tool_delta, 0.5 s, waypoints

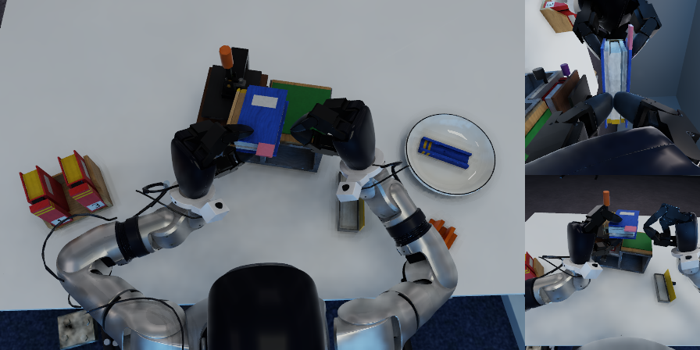R 50 596 308, -95 13 30, -9 -98 15, 0, tips -11 82 124, -10 90 123, -49 43 59. L -22 594 284, 85 -1 53, -11 -98 15, 31, tips 8 62 127, 9 102 134, 46 40 57. Camera 849, 0 93 36, 100 0 0

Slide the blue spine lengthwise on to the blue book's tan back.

R465463453528467520500t500500500 L500500500500500500469t500500500i500500500
